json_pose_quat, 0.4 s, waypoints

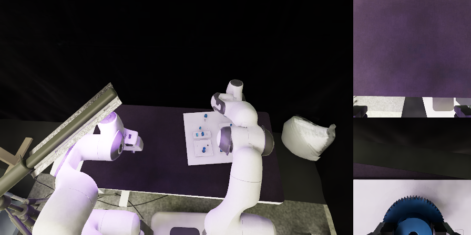R 732 -341 59, 1 0 -100, 8 -100 0, 33. L 328 243 305, 0 1 -100, -5 -100 -1, 78. Camera -102 -42 1215, 56 3 -83, 2 -100 -3
{"right": {"position": [0.732, -0.341, 0.059], "rotation": [0.001, -0.999, -0.041, -0.003], "gripper": 0.033}, "left": {"position": [0.328, 0.243, 0.305], "rotation": [0.006, -1.000, 0.024, -0.001], "gripper": 0.078}}

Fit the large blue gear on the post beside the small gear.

{"right": {"position": [0.726, -0.331, 0.071], "rotation": [0.001, -0.999, -0.034, 0.000], "gripper": 0.000}}
